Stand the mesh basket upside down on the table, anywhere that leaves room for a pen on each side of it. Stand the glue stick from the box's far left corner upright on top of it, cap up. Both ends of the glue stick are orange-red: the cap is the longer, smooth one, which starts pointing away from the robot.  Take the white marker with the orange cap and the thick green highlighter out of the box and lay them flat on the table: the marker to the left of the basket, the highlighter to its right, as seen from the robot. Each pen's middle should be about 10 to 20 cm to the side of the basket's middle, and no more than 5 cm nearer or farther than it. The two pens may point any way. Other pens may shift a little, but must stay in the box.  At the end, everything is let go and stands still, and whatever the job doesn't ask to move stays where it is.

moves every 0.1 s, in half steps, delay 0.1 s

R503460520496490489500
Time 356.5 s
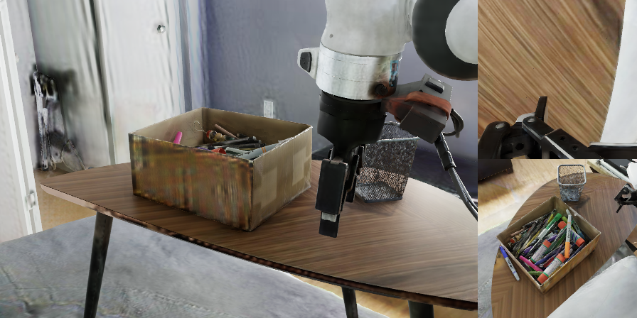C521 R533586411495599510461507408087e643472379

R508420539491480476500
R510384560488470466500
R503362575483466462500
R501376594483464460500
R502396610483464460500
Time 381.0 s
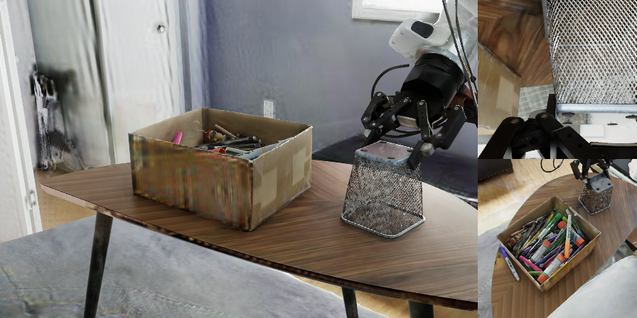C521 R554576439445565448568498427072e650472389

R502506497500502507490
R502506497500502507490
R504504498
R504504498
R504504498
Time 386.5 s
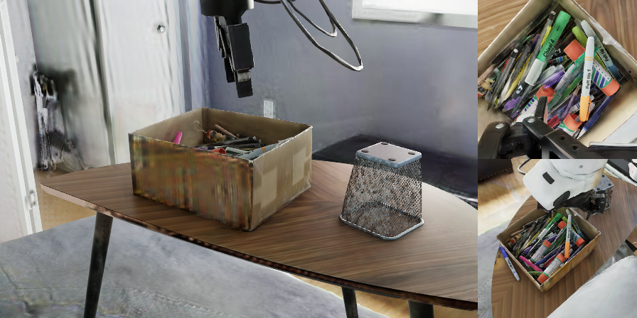C521 R503556457514599504516502401088e603490405

R471498508503504490500
R472498507502504491500
R478500506500502493500
R482502504
R488502503
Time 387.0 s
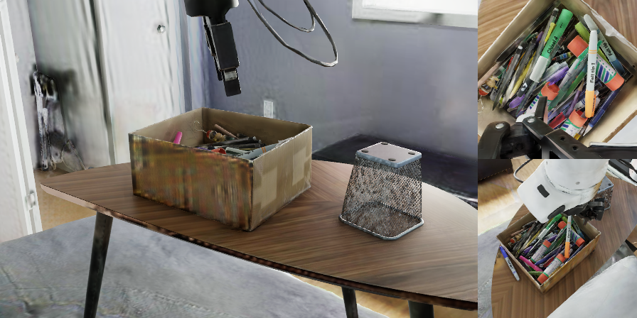C521 R500556458519598506514503401088e596496407

R492500501
R494500501
hold
hold
hold
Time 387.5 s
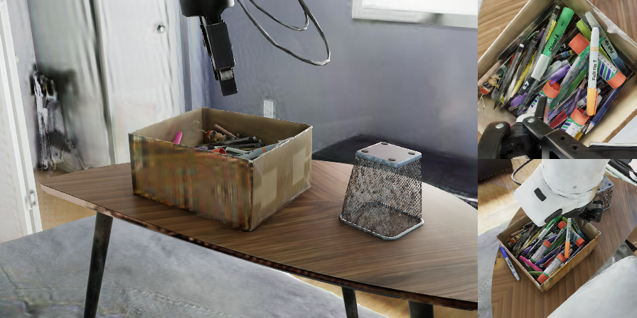C521 R499556459520598506513503401088e594499408

hold
hold
hold
hold
hold
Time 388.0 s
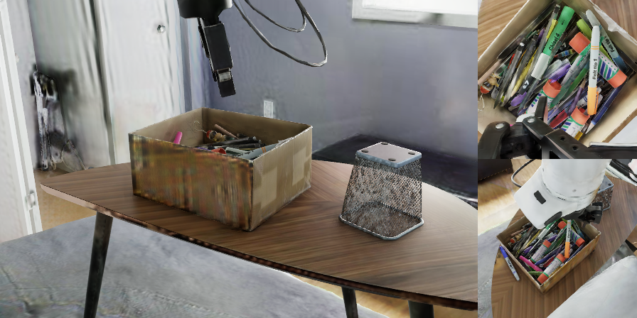C521 R498556459520598506513503401088e593500408

hold
R502528491498498499460
R501558486496498495460
R503582480496496492461
R503598480496496492460
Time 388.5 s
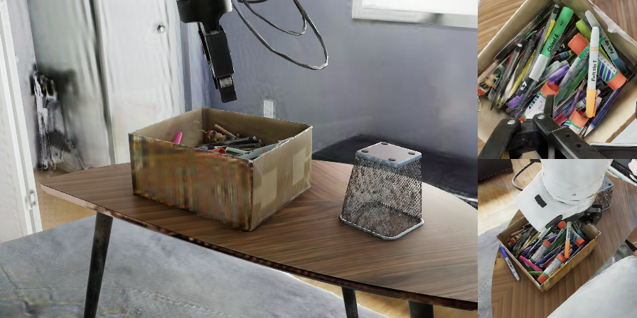C521 R498558458521598505514502401076e593500408

R502596484498496496462
R501582488500498497471
R503556492500500500480
R505544496502500501490
R506536499
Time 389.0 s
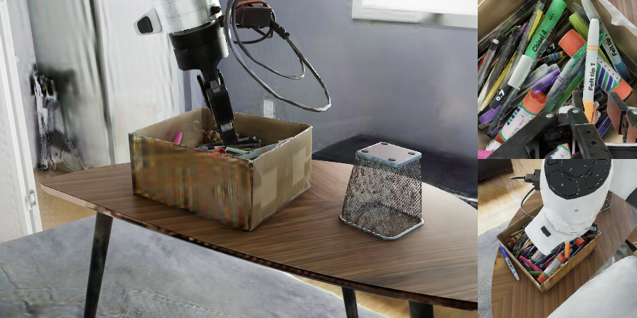C521 R499574456528596503516498401028e591502409

R506534499
R508532499
R510530500504502505500
R509522502504502505500
R512520501504502505500
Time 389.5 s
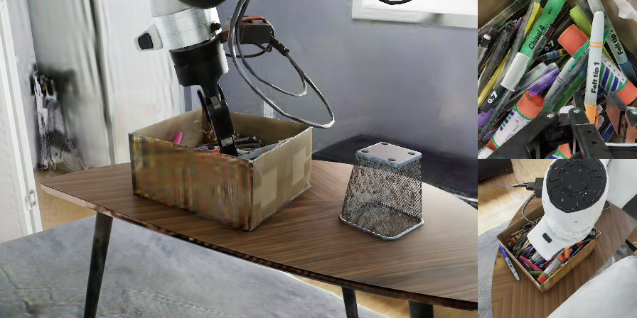C521 R499579455528596503517498402028e591503409

R514516501504502505500
R514518501504502505500
R516512499
R514506498
R514502498
